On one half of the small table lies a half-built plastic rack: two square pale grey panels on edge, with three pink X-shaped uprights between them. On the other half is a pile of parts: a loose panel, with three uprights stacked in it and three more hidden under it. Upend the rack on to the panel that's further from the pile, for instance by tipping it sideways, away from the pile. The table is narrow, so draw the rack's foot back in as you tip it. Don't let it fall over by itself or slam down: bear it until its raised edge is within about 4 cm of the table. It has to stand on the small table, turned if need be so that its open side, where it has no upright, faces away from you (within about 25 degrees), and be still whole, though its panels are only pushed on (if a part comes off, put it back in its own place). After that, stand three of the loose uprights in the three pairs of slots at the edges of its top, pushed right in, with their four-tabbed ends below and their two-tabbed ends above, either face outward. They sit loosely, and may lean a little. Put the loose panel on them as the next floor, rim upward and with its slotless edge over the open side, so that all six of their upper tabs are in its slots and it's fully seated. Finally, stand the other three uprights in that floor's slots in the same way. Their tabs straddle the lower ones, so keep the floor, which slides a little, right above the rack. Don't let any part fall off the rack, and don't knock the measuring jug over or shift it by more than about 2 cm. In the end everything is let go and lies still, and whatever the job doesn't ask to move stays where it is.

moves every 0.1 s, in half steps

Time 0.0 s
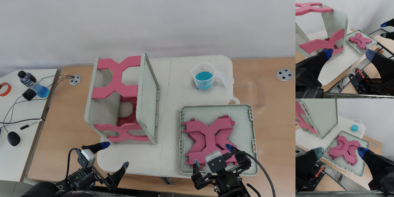C558 R506698313472544585592487537094e515659219 L435691316569531565570492429093e383656236

L481466525501494494488
L462436549501490488488
L453418560503490490481
L453416560505490489487
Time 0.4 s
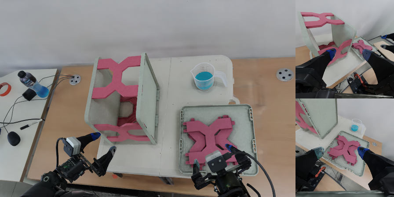C558 R506698313472544585592487537094e515659219 L427679325566525571575483436073e380655239

L457420562505488491481e461482539
L459424563503488494487e461484545
L484442562500488498486
L500456566496484502492
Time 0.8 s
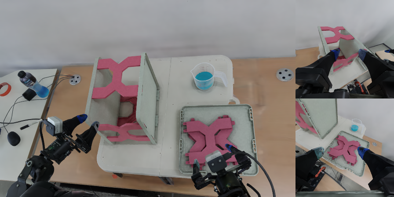C558 R506698313472544585592487537094e515659219 L421667338558522578581479446053e374654247

L528478561493486507500
L545492557491486511500
L543500539491490511500
L545502539493490511500
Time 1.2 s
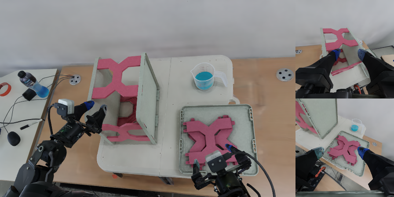C558 R506698313472544585592487537094e515659219 L427666349547531583588481457051e373658263

L548510546490486513500
L552508546489488511500
L557508549489486507500
L559510551489484507500
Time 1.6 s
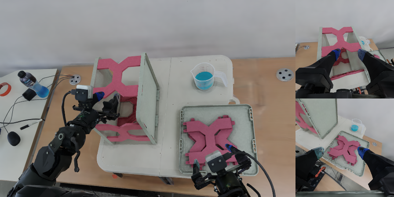C558 R506698313472544585592487537094e515659219 L434668358532542585595488470051e380664281

L560510547489486507500
L560510547487486508500e589526572
L560512547487486510500e599522564
L559512541487488506500
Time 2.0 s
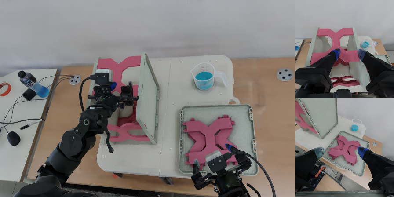C558 R506698313472544585592487537094e515659219 L444671368518551584598494483051e396668295

L539508525492494503500
L533506522494494503500e557508517
L533508520493492505500e564510514
L538510517490496501500
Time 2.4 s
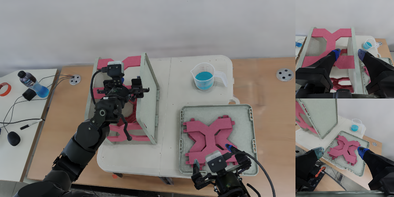C558 R506698313472544585592487537094e515659219 L449672372511556582599497489051e406668300

L528504517494496501500
L524504513496496502500
L527504509496498502500e552508498
L525504507496498502500e556512493
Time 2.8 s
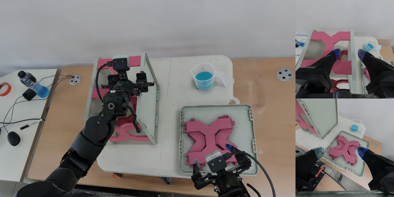C558 R506698313472544585592487537094e515659219 L451672376506556582600500493051e412667302

L525508505494498497500
L521510505492498499500
L519504506
L516498502e526500497
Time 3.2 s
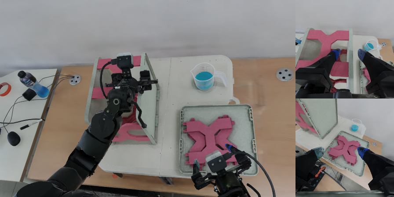C558 R506698313472544585592487537094e515659219 L453673377504559581600500495051e417668302

L514500498e519504494
L514504496
L514504496
L514502496
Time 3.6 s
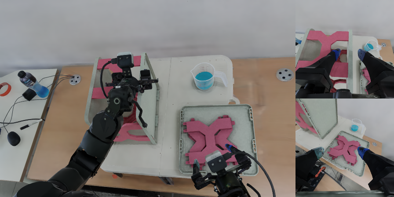C558 R506698313472544585592487537094e515659219 L453673377504559581600500495051e419668302

L510500497
L504500500
hold
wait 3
L502510502
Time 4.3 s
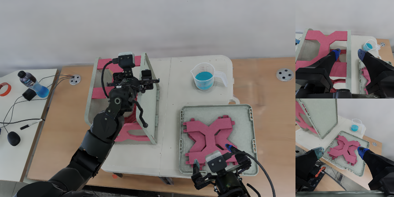C558 R506698313472544585592487537094e515659219 L454673377505559580600499495051e419668301

L502522504
L504532503
L503532506498502502500
L502520504
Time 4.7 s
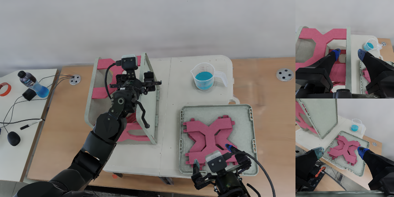C558 R506698313472544585592487537094e515659219 L455678378505559580600500494051e420669300

L500518502e511506491
L502516502e511508489
L502520502
L500512502
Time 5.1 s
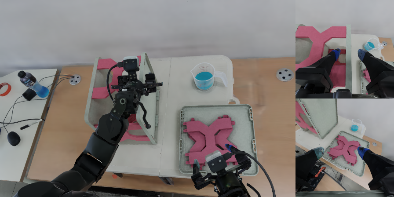C558 R506698313472544585592487537094e515659219 L455681379505559580600500494051e421670299

L500506500500500500460
L502502500500500500460
L502502500500500500463
L500500500500500500482
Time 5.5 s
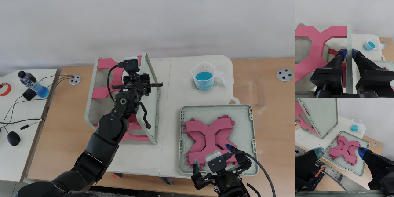C558 R506698313472544585592487537094e515659219 L455682379505559580600500494014e422670299

L500500500500500500487
L502500500500500500487
L502500500500500500487
L500496500
L500492500
L500486500
L500482500
L500482502
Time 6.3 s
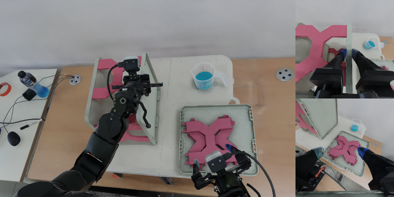C558 R506698313472544585592487537094e515659219 L455682378505562579600500494014e422670299

L499484504
L499486504
L499486504
L499486504
L499486504
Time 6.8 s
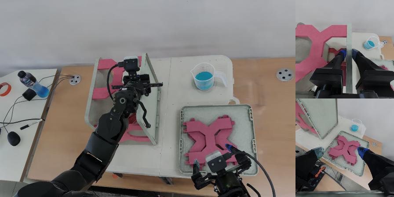C558 R506698313472544585592487537094e515659219 L456681378505562578600500493014e422670299

L499488506
L499490506
L499490504
L498494502
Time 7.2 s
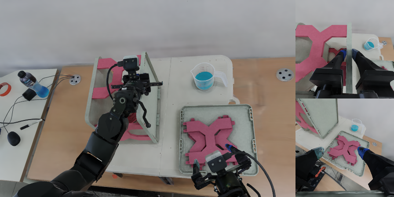C558 R506698313472544585592487537094e515659219 L456680378505561579600500494014e422669299

L498496502
hold
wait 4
R484500504509494495500 L490490501499500492490
R467498510517486488500 L480480502498498486490
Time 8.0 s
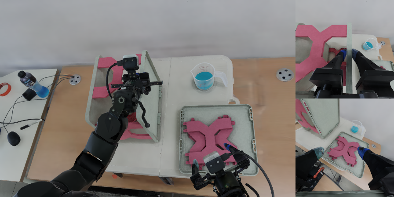C558 R504697313470542586590482540094e515660219 L456678378508560579600496493014e421669300

R459500513519484488494 L470474504500496482490
R460496515521484489494 L461478507498496484490
R459498513521484489494 L457478507498496482490
R459498513521484487500 L456476505497494478490
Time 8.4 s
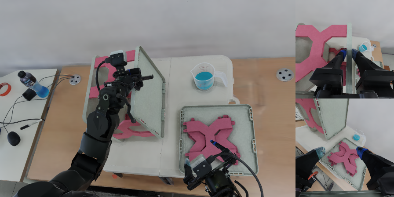C558 R497697315464534587584470546087e515662221 L453673379515559579599485493014e419669300

R459498513521484487495 L450476506497494476490
R460498515523484487500 L448478504497494476490
R460500515523484487495 L444480505497494474490
R460498515521484489500 L446480505499494472490
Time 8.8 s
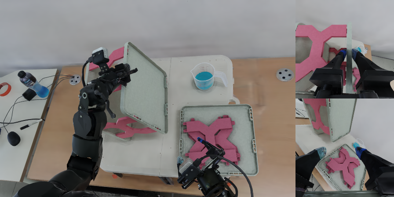C558 R488697318456523587573452549081e515665225 L444667380524556579593464497014e416670299

R459496513521484489495 L446484503499494472490
R457496513521484487500 L446488503499494472490
R457498513521484487495 L446492503498494470490
R458496515523484487500 L446496503498494470490
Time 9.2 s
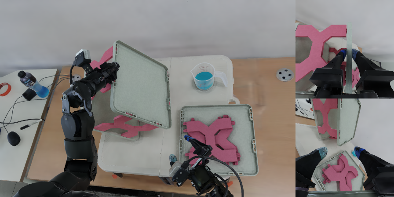C558 R480697320448515584562439549075e515669229 L436665381533550580584445499014e414671297

R460498515521484487495 L446502501499494472490
R460498515521484487500 L448506500499494472490
R460496515523484487495 L450512500498496470490
R458496515523484487500 L451516498498496468490
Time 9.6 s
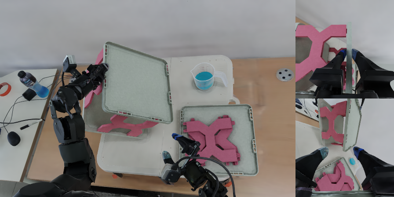C558 R472697322440508580549426545069e514672235 L428665381540542581571430501014e413673295

R458496515521484487500 L449520496498494470490
R458496515521482489500 L451522496498496470490e477508481
R460496515523482487494 L455526495500496468490e477508481
R460496515523484487494 L453532496500496468490
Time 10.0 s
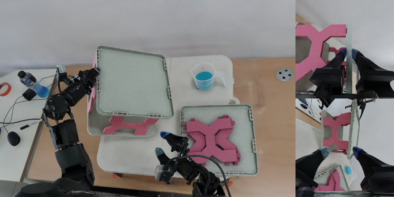C558 R464697325431503573537415538064e513675241 L421670381546533583555417503014e411674292

R457496513521484487494 L453538494498496468490
R457496513521484487500 L455536493500496468490
R458496515523482487495 L457538493502496468490
R458496515523482487500 L459544493500496466490
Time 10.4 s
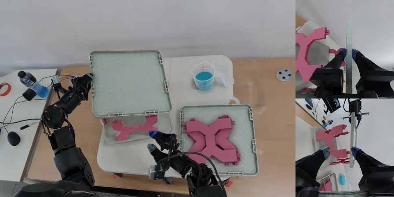C558 R457697327424500566526408530058e511677247 L414675381548521585539408501014e411675290

R458496515523484487495 L462558489496498468490
R457494513521484487500 L464560488496498470490
R457494513521482487500 L464556488499498472490
R461494513521484487500 L466550488499498474490
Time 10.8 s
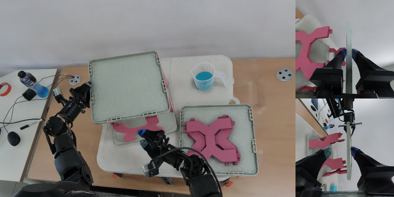C558 R449696330417499555512402517054e509678255 L408687380550511586518402502014e410675290

R475496509513490492500 L473532491500498482490e498492514
R475498507513490494494 L475524493500498486490e500490518
R473500507515488492494 L479518497502496484490
R473496507513488492500 L489526493498500482490
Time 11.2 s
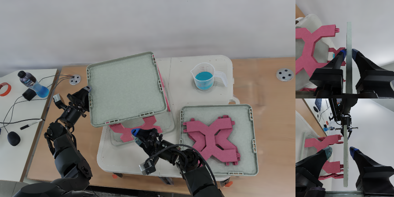C558 R444696331413499549506400508048e508679260 L405692379549506587510401502014e409674292

R483496506507494495500 L491516493499502488490
R484498504507494495500 L483508494501500492490
R484500504507494495500 L483508494503498492490e496490515
R483496506507494495500 L483512494501498490490e494490515
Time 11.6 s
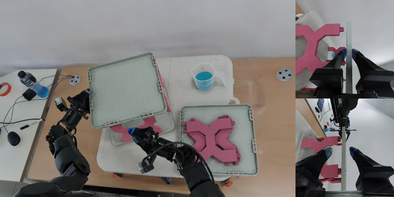C558 R441696332411500546502400503048e507679263 L404695379549504587506400501014e408673294

R482496504507492495500 L487512496501498490490
R482498504509492495500 L489514493499500490490
R486498504508496497500 L481508494501498492490
R492498501 L481504494
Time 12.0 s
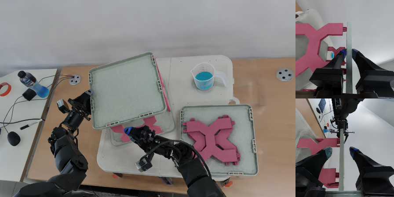C558 R439696333409500542499400498048e506679266 L404697379549501587501400501014e407671296

R496500500e507496509 L485500496
Re507496509 L485498496
L485496496
R504502501 L485498494
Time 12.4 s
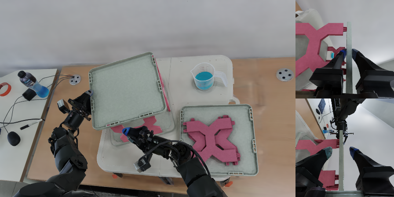C558 R438696332409499541500400498048e506678267 L404697379549501587501400501014e407671296

L485498494
L487500496
L492500497
hold
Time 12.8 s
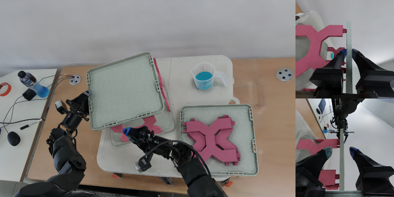C558 R438696332409500542499400498048e506678267 L402697378549500587500400500014e406671296

hold
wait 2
R500498514500498500500
R499500528500496498500
R498498534
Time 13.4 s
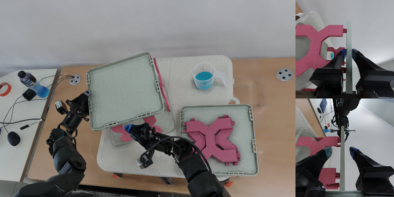C558 R439697336409502541498400498048e506678270 L402697378549500587500400500014e406671295

R494494533
R494496519
R496498517500498500500
R494498517
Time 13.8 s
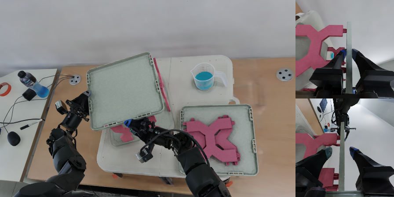C558 R439697340409502541497400498048e504677274 L402697378549500587500400500014e406671295

R494496519
R493496511
R493498509
R491496511e498492520
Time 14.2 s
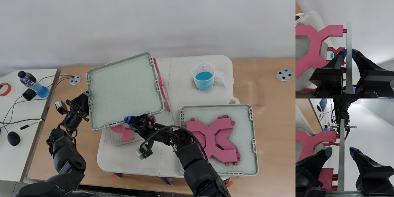C558 R438696343409502540497400498048e503676277 L402697378549500587500400500014e406671295

R492496515e499490524
R494500513
R497500508500498500460
R494496501500498500460
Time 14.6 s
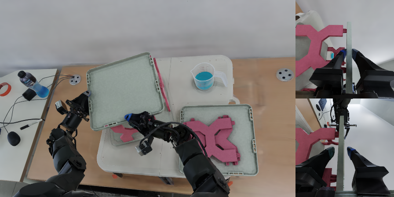C558 R438696346409502540497400498034e503674280 L402697378549500587500400500014e406671295

R494498499500498500466
R494500497500498500485
R496500497500498500488
R494498497500498502488
R496500499500498502488
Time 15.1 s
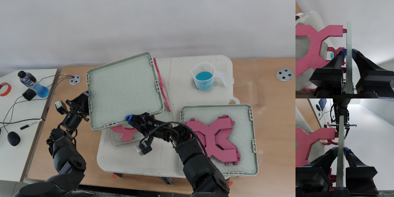C558 R438696346408502540497400498014e503674280 L402697378549500587500400500014e406671295

R496498499
R496498499
hold
hold
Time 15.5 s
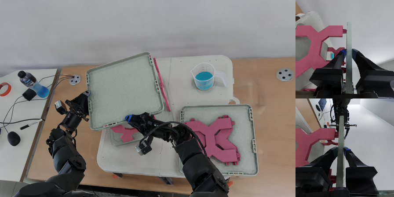C558 R438696346408501540498400498014e503674281 L402697378548500588500400500014e406671295

hold
hold
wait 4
R500500500500500500514
R500500500500500498514
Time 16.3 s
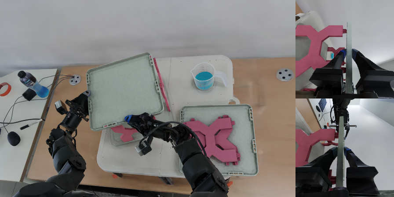C558 R437696345408501539498400498020e502674281 L402697378549500587500400500014e406671295

R502500500500502498511
R504502501
R506504501
R506506501
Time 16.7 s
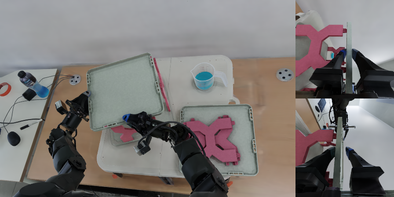C558 R437695345408501539498400497026e502674280 L402697378549500587500400500014e406671295

R504506501
R502504500498508500500
R500502500500514500500
R498500496500514502500
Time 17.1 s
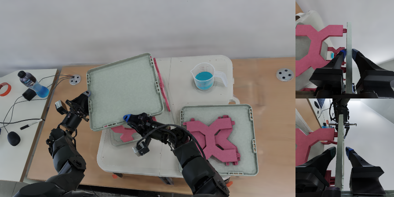C558 R437696345411501545498400498026e503675278 L402697378549500587500400500014e406671295

R498498498500514502500
R498500498500516502500
R498498498502516502500
R498500496500508502474
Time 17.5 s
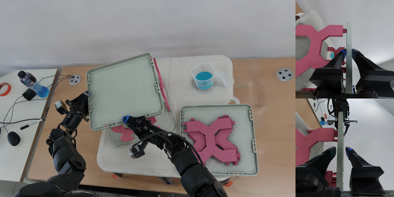C558 R436696345416500554498400498020e502677274 L402697378549500587500400500014e406671295

R500498498500502500474
R500496502500500500487
R500496502500500500488
R502496502502500502488
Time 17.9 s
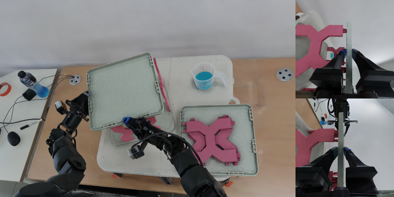C558 R436696345416501554498400498014e502677274 L402697378549500587500400500014e406671295

hold
R502498502
R500496502
R500496502
R500496502
hold
L500502500500500500527
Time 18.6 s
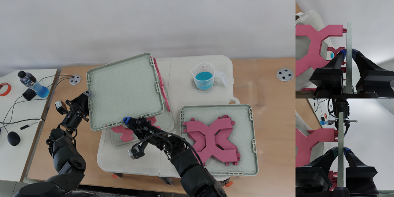C558 R436696345416500554498400498014e502677274 L402697378549500587500400500016e406671295

L500502500500500500527
L500500500498502500521
hold
hold
